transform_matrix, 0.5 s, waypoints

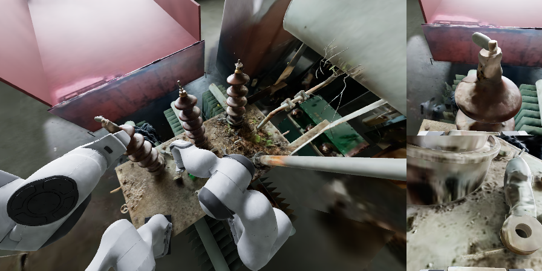R 428 150 21, 9 68 -72, 99 -13 -1, 38. L 365 302 550, 55 39 -74, 58 -82 0, 36. Camera 209 -42 962, 39 -3 -92, -9 -100 0
right matrix: 0.101 0.991 0.088 0.428 0.717 -0.134 0.684 0.150 0.690 -0.005 -0.724 0.021; gripper: 0.038
left matrix: 0.607 0.576 0.547 0.365 0.425 -0.817 0.389 0.302 0.671 -0.004 -0.741 0.550; gripper: 0.036

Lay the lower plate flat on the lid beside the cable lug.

right matrix: 0.099 0.991 0.093 0.429 0.717 -0.136 0.683 0.151 0.690 -0.001 -0.724 0.019; gripper: 0.034
left matrix: 0.614 0.580 0.535 0.365 0.431 -0.815 0.388 0.302 0.661 -0.008 -0.750 0.550; gripper: 0.025
